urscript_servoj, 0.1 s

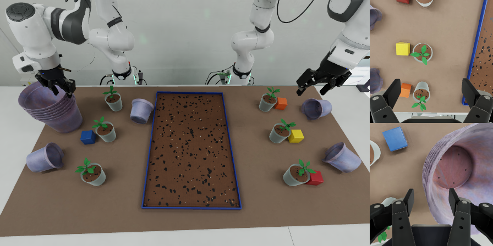R joints -10 -21 -2 -131 -12 111 4, 427 -533 231, -3 -17 -98, -18 -97 18, 55. L joints 5 -2 -5 -93 -3 92 2, 553 437 340, -1 -3 -100, 3 -100 3, 88. Camera 1003 -44 802, -58 4 -81, 4 100 2
servoj([-0.1721, -0.3716, -0.0352, -2.2947, -0.2072, 1.9306, 0.0671]) # right
rq_move(96) # right
servoj([0.0957, -0.0359, -0.0933, -1.6212, -0.0444, 1.6101, 0.0336]) # left
rq_move(0) # left

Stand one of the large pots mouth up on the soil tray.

servoj([-0.1719, -0.3640, -0.0349, -2.2906, -0.2071, 1.9329, 0.0679]) # right
rq_move(214) # right
